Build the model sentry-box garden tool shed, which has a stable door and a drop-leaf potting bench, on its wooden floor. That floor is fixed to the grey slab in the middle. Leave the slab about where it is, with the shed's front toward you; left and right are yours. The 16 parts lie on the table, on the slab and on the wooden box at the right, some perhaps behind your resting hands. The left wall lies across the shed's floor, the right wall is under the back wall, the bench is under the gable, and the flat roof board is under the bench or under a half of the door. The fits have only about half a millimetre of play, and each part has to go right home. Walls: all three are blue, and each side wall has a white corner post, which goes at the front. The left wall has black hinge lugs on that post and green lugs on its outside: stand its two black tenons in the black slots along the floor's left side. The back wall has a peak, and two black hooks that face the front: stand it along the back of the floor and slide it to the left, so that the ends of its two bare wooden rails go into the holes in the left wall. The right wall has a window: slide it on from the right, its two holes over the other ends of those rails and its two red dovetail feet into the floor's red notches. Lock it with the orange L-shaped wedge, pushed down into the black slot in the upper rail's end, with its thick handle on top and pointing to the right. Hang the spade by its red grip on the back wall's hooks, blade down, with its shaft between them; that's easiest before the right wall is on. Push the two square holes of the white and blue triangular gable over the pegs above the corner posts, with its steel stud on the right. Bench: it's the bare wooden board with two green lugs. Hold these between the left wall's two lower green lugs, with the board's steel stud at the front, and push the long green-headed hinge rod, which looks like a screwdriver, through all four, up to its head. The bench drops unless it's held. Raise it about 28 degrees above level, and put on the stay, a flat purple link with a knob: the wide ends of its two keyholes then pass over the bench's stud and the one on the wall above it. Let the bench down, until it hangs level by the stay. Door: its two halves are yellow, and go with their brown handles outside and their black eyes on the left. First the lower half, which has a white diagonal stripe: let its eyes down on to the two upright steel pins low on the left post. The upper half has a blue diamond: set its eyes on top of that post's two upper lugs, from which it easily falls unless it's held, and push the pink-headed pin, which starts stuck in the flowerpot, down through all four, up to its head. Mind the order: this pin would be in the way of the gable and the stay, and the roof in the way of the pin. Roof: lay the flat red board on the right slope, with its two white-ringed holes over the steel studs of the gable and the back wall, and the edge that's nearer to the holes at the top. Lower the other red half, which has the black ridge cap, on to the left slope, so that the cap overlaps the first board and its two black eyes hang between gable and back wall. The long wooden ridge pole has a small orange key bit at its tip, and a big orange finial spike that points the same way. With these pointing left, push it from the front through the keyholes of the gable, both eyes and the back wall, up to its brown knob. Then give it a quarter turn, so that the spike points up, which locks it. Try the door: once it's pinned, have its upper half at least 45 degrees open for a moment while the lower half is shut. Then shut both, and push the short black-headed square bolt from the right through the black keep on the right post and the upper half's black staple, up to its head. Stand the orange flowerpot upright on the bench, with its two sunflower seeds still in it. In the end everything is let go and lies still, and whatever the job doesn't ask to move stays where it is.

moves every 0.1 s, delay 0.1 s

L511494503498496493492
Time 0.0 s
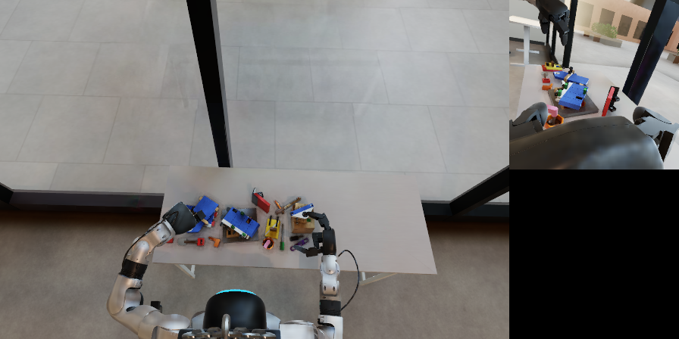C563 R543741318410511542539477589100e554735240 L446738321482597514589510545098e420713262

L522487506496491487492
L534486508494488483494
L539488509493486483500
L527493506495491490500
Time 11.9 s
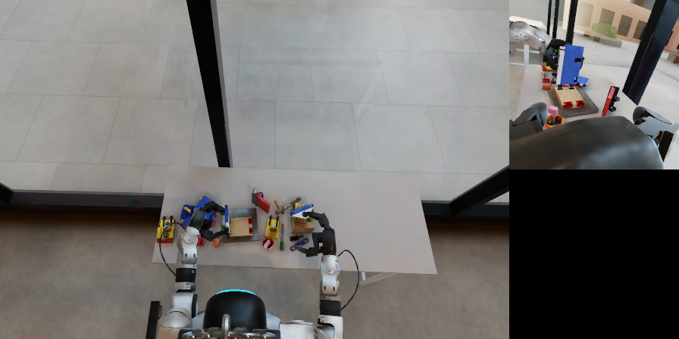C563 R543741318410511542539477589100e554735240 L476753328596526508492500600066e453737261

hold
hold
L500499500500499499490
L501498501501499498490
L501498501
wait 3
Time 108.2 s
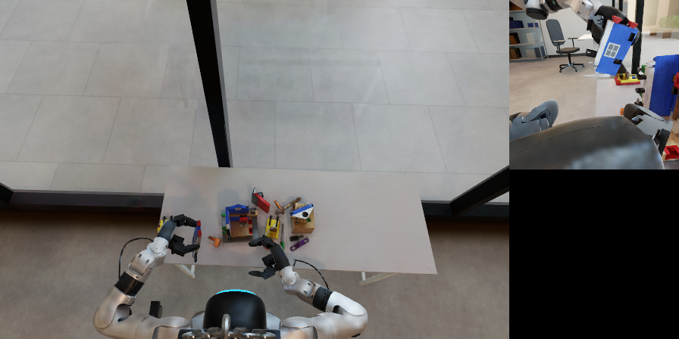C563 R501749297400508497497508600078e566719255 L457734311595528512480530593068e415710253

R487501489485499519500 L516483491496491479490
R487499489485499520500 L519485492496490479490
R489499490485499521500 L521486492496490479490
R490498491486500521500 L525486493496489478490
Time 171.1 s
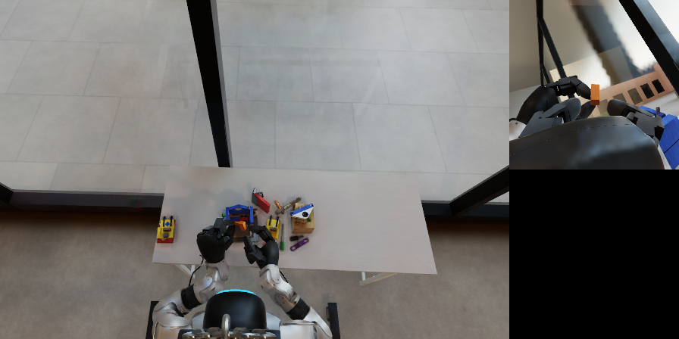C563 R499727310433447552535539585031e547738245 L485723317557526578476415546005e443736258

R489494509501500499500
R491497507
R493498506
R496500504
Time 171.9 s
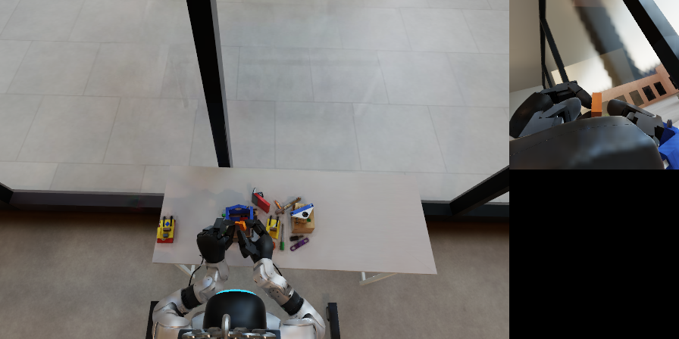C563 R495723313433446551535538586031e544739250 L485723317557526578476415546005e443736258

R500501501
hold
hold
R500500501500500499470
R500500501500500499470
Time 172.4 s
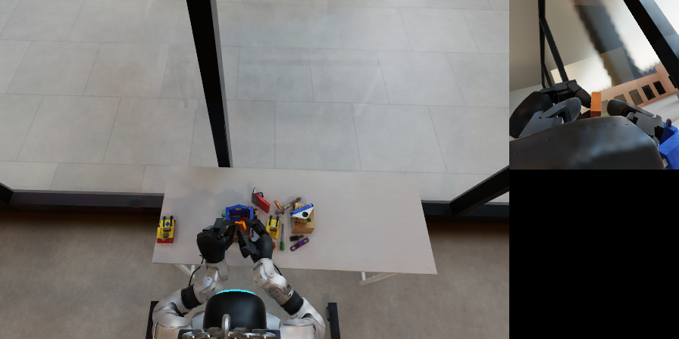C563 R495723313432447551535538586027e544739250 L485723317557526578476415546005e443736258

R500501500500500500480
R500501500500500500493
R500501500500500500493
R501501500500500500493
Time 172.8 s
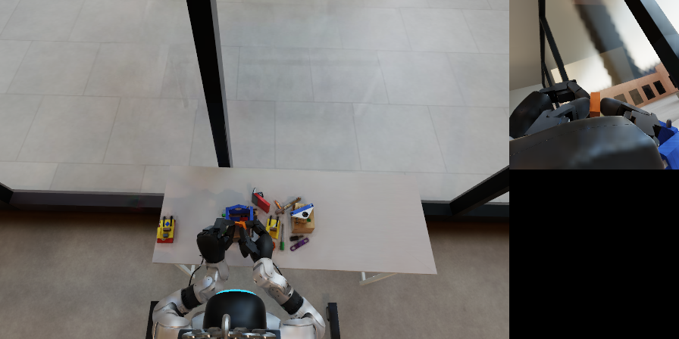C563 R495723314432447551535538586011e544739251 L485723317557526578476414546005e443736258

hold
hold
hold
hold
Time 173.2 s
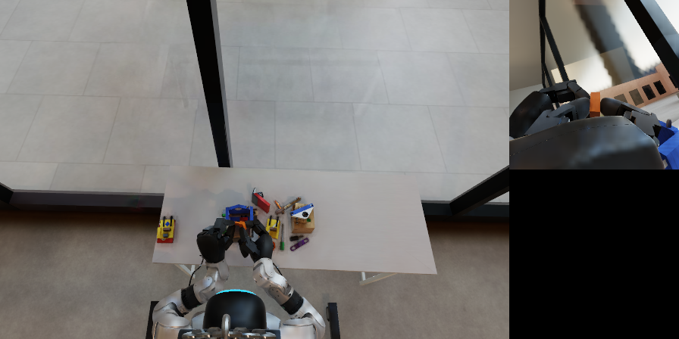C563 R495723314432447551535538586011e544739251 L485723317557526578476415546005e443736258

L500500500500500499520
L500500500500500499520
L500500500500500500513
L499500501500499500510
L500500501500499500507
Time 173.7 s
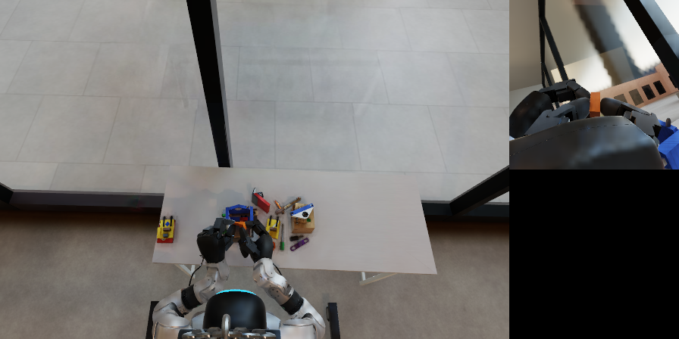C563 R495724314432447551535538586011e544739250 L485723317557526578476415546012e443736258

L500500500500500500506
L500500500500500500505
L500499500500500500505
L500499500500500500505
L500499500500500500505
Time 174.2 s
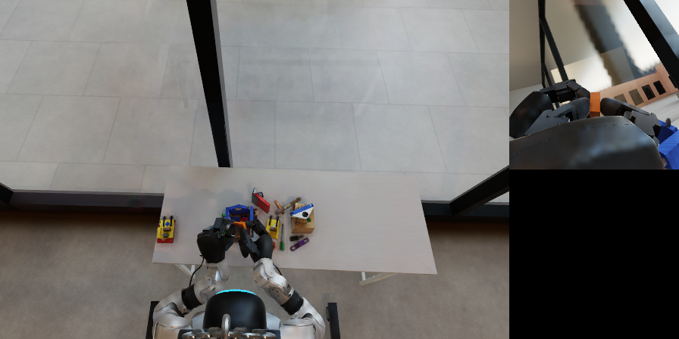C563 R495724314432447551535538586010e544739250 L485723317557526578476415546014e443736258

L501499500500500500505
hold
L498499497
L495499494
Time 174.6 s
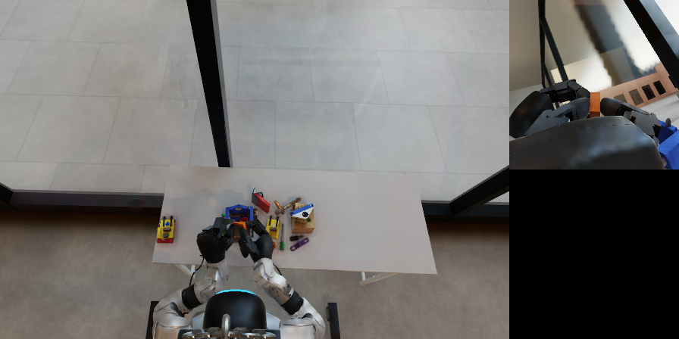C563 R495724314432447551535538586010e544739250 L485723317556526578476415546015e443736258

L493499491
L492500490
L493500491
L494500492
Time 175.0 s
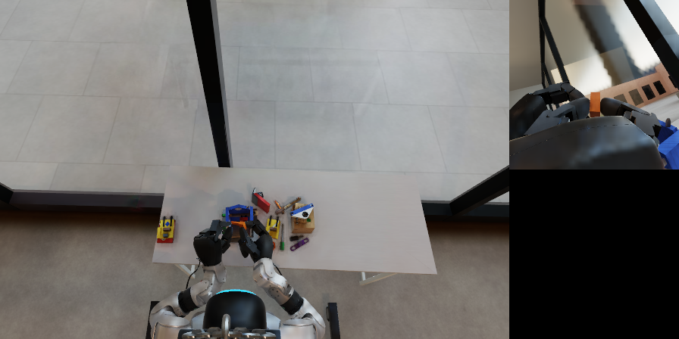C563 R495724314432447551535538586010e544739250 L482722314557526578475415546015e441736256

L494501493
L494501492
L494500492
L495499494
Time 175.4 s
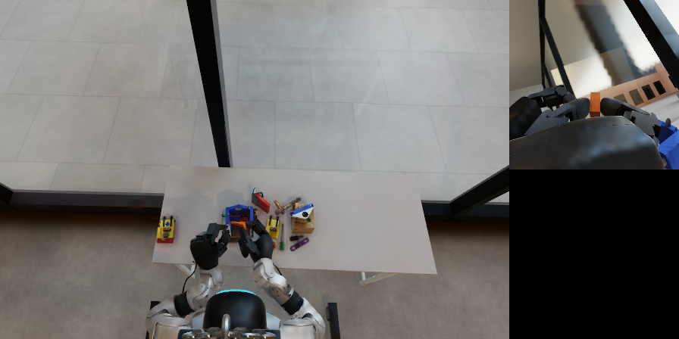C563 R495724314432447551535538586010e544739250 L480722312557526578476415547015e439735253

L497500496
L499501498
hold
hold
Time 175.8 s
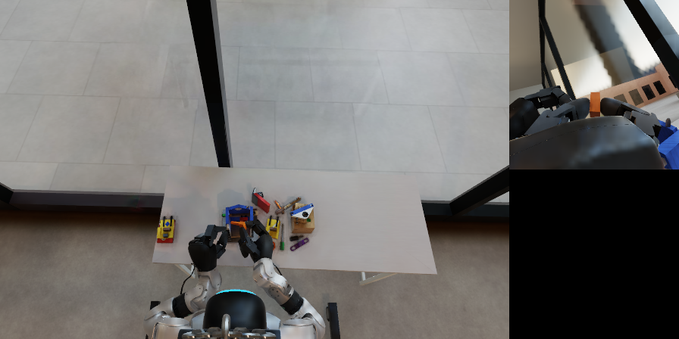C563 R495724314432447551535538586010e545738251 L479722311557526578475415546015e437735252

hold
R511498504501497493493 L492501502499498500500
R523497508502494486493 L484500505498496499500
R529497511502491481493 L472499509498494499500
R526497511502490482493 L467500511497493498500
R522498511502491484493 L462500513497491498500
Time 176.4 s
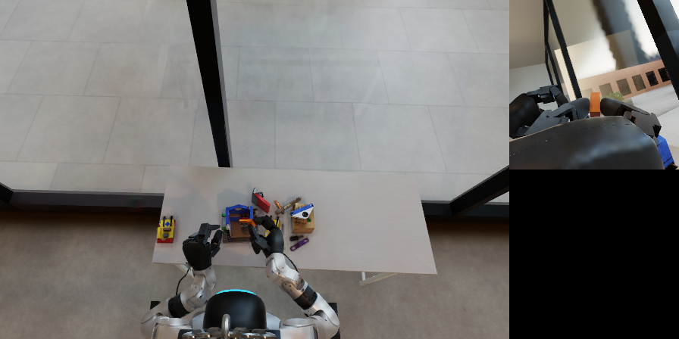C563 R502723316420459544534529589010e554733253 L473722313553527580473415546015e435734251

R519500511502492485493 L461500514497490498500
R516502510501495487493 L464501513498491498500
R517502512501494485493 L477502508498495499500
R518503513502493483493 L490501504
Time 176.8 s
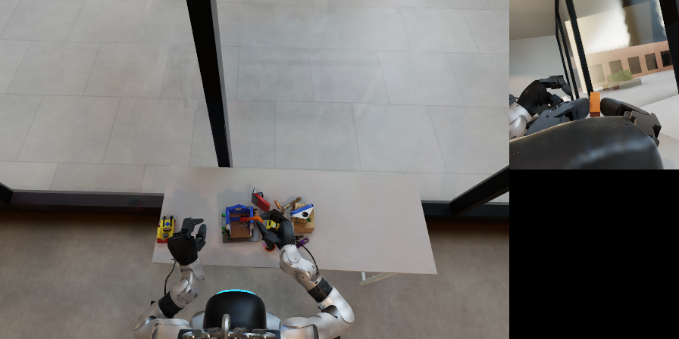C563 R508723319410473534529522593010e561725257 L461722317545528585467417545015e432733249

R519504515502493480493 L496501502
R517506515502493480493 L498502501
R515507516503493479493 L498501501
R513509516503492479493 L498502501
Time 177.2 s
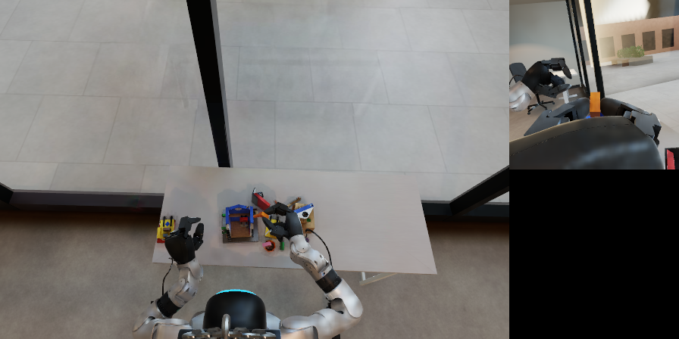C563 R512723323403492522521514597010e564718261 L460722317545528585466417545015e431732248

R511511516503493478493 L498501501
R510512516503493478493 L498501501
R507514516503493478493
R506515517503493478493
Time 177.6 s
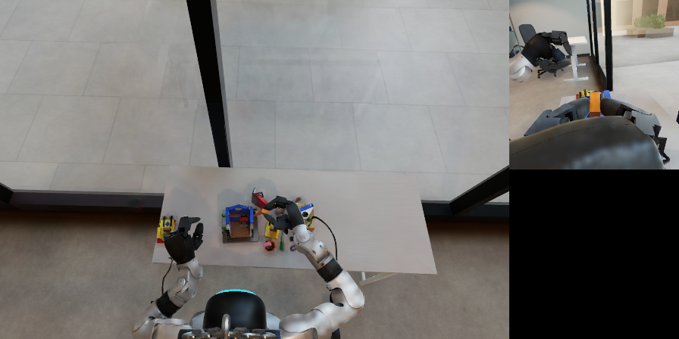C563 R513726327402515510511506599010e564713266 L460723317544529585466418546015e431732248

R502517517503493478493
R499517516503494480493
R501512512502497485493
R501509510502498488493
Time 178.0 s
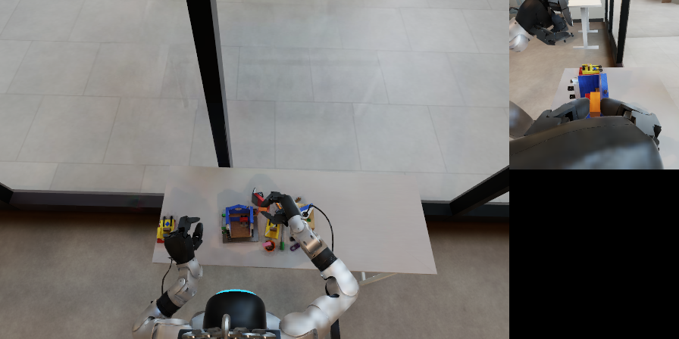C563 R511732331407537499500503600010e561711273 L460723317544529585466418546015e431732248

R500506510502499491493
R498505511503499492493
R501503510503500493493
R501502508503501495493
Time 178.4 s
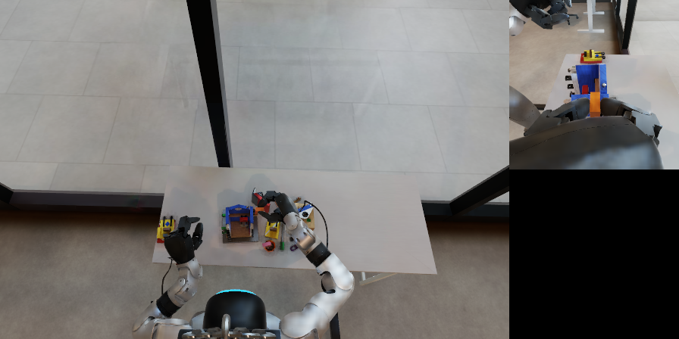C563 R508735332412546495495502600010e558710276 L460723317544529585466418546015e431732248

R501501507502501497493
R499501507502501498493
R500500508503502498493
R501497507503502499493
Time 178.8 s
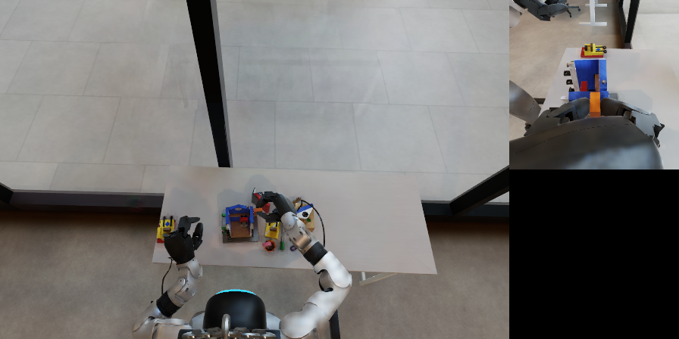C563 R507738332413550493494503600010e557711277 L460723317544529585466418546015e431732248

R503495508503503499493
R504494508503503500493
R505494508503503500493
R505494507503502500493
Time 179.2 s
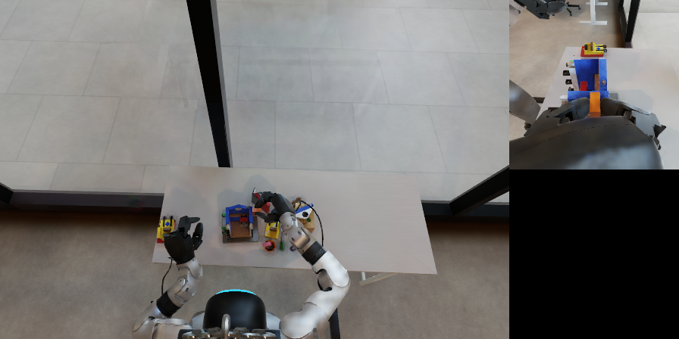C563 R506739332414550493494503600010e556711277 L460723317544529585466418546015e431732248

R504494507503502500493
R504494506
R503495504
R502497502
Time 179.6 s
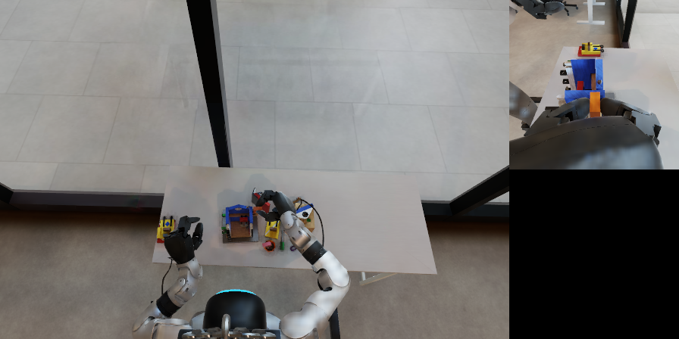C563 R507738334414550495495501600010e556711277 L460723317544529585466418546015e431732248

R501499501
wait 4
R500499500499500500493
R500499500498499500493
R499501500
R499504499
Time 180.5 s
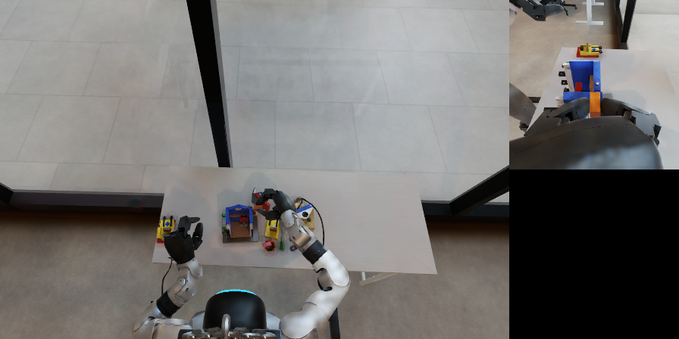C563 R508737334414550496495500600010e556711277 L460723317544529585466418546015e431732248

R497505499
R495506498
R495505498
R497503498
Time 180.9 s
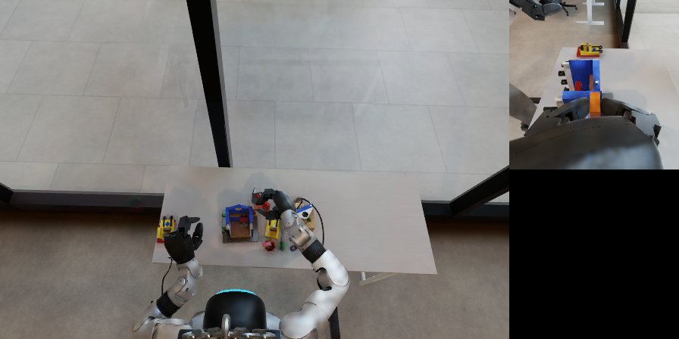C563 R507737334414550495495501600010e556711278 L460723317544529585466418546015e431732248

R498504498
R498504498
R498505498
R498506499
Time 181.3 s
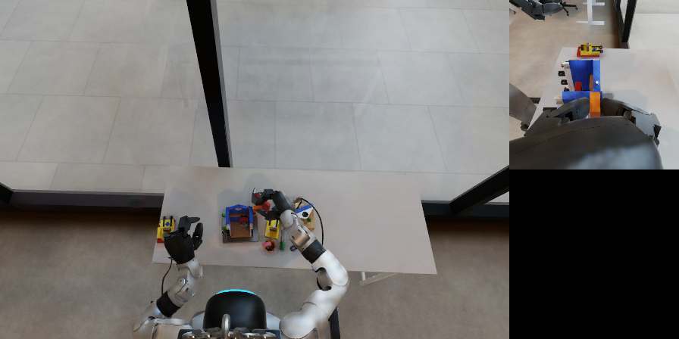C563 R507738334414550495495501600010e555711278 L460723317544529585466418546015e431732248

R499506499
R499505499
R500505499
R499505500
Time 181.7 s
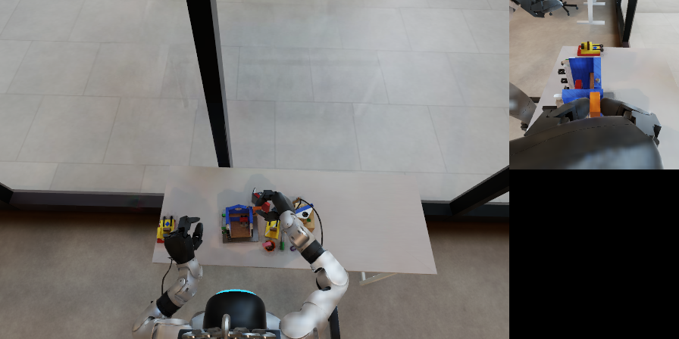C563 R507739334414550495495501600010e555712278 L460723317544529585466418546015e431732248

R499505500
R499505499
R500505499
R500504498
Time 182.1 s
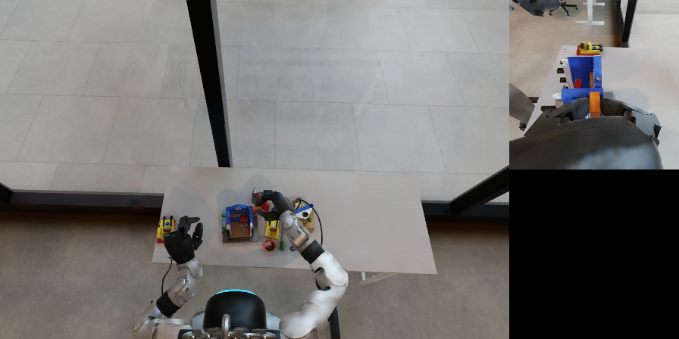C563 R507740334413550495495501600010e555712278 L460723317544529585466418546015e431732248

R500500500500500500493
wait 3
R500500500499500499494
R500500500498501498494
hold
hold
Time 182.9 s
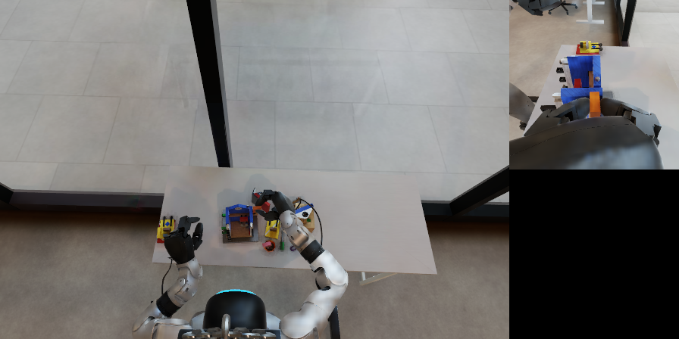C563 R507740335414551495495501600010e555712278 L460723317544529585466418546015e431732248

R500501499
hold
hold
R500501498
R499501498
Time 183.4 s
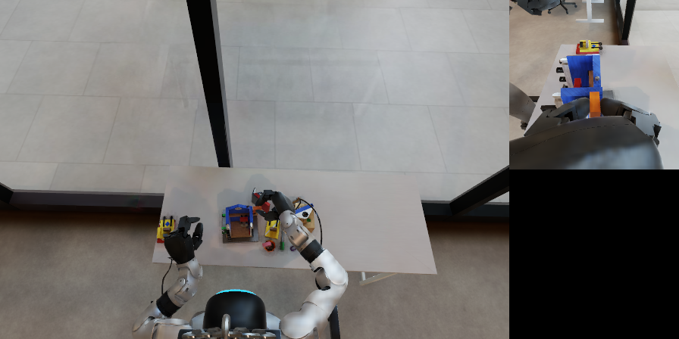C563 R507740335414551495496502600010e555712278 L460723317544529585466418546015e431732248

R498501498
R499501500
R498502501
R499502502
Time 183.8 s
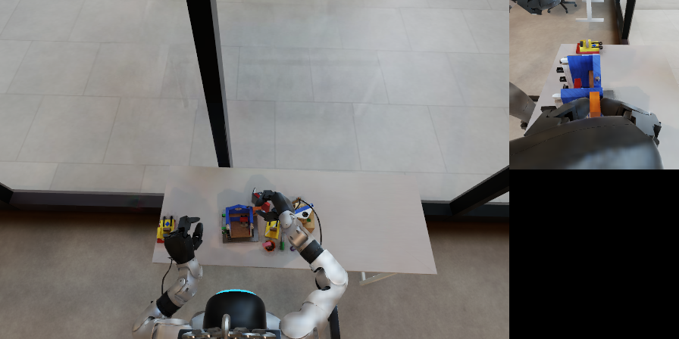C563 R506740334414552495496502600010e555712278 L460723317544529585466418546015e431732248

R500502503
R501501502
R501500502
R502500501
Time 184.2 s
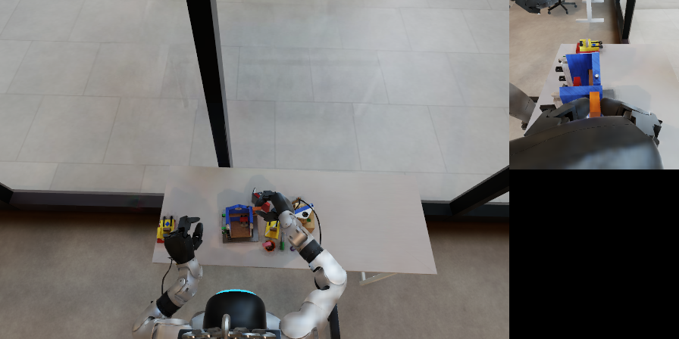C563 R506741335414551495496503600010e554712278 L460723317544529585466418546015e431732248

R503500500
R502500499
R501500499
hold
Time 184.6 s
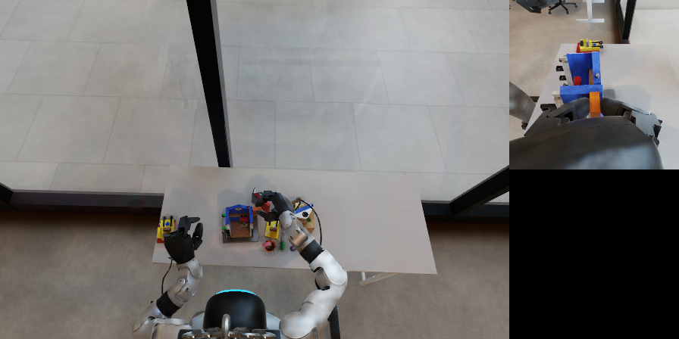C563 R507741334414551495496503600010e554712278 L460723317544529585466418546015e431732248

R500500500
hold
R500500501
R500501501
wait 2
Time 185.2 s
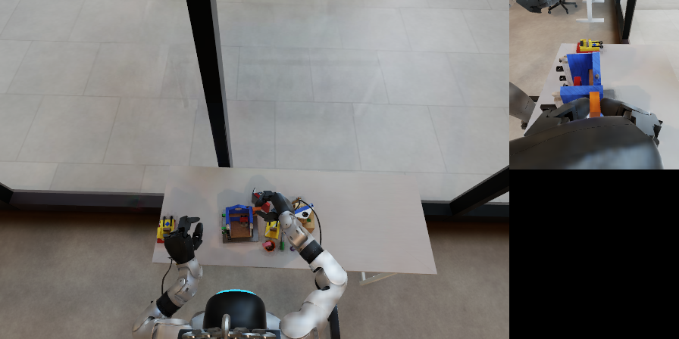C563 R507741334414551495496503600010e554712278 L460723317544529585466418546015e431732248

hold
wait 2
R500500500
R499499499501501501494
hold
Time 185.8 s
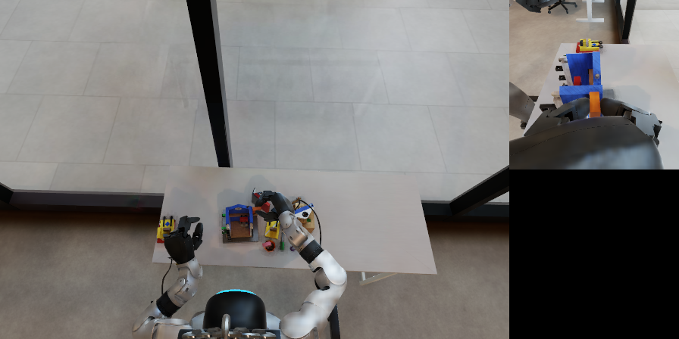C563 R507741334414551495496502600010e554712278 L460723317544529585466418546015e431732248

R499498499
R499497500
R499499500
R500500500
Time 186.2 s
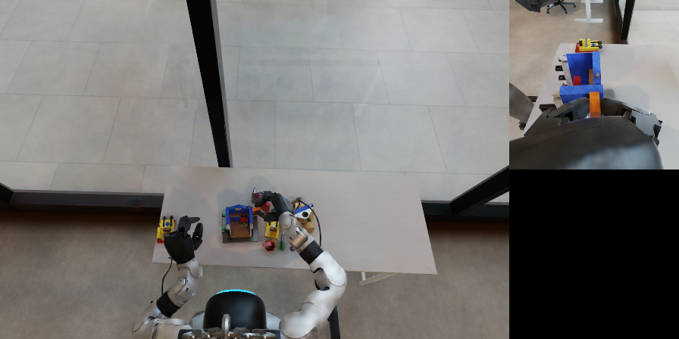C563 R506741334414551496496502600010e554713278 L460723317544529585466418546015e431732248

R500502500
R499504500
R499505501
R499507501
R499508500
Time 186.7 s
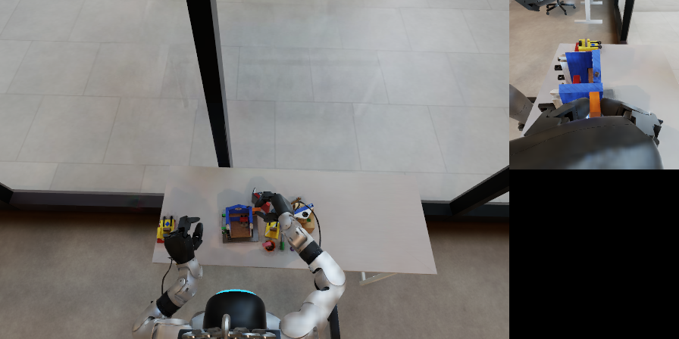C563 R506742334414550496497501600010e554714277 L460723317544529585466418546015e431732248

R499509499
R499511498
R499513498
R500500500500500500494
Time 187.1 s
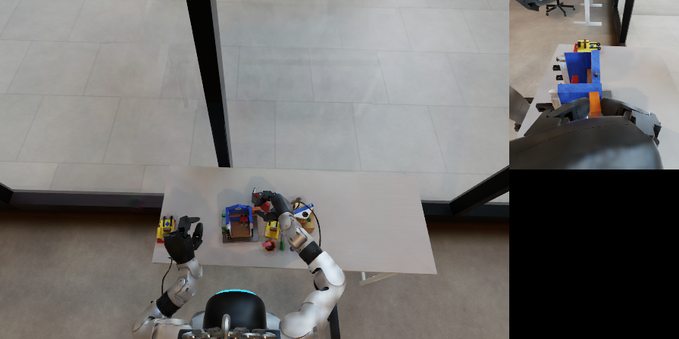C563 R506742335413549497496499600010e554714277 L460723317544529585466418546015e431732248

R500500500
hold
hold
R500502498499501502494
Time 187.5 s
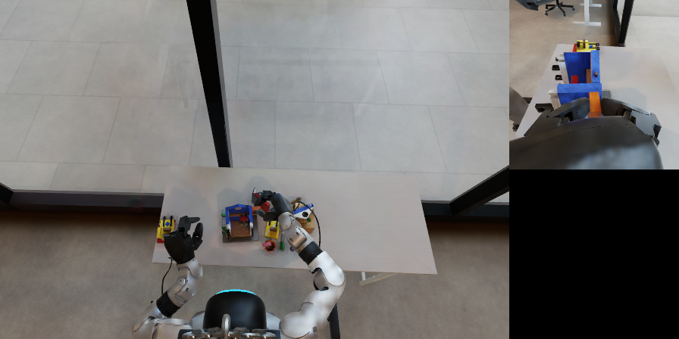C563 R506742335413549498496498600010e554714277 L460723317544529585466418546015e431732248

R500502497498501503494
R500501498498501503494
R499501498
R500501498
R501501498
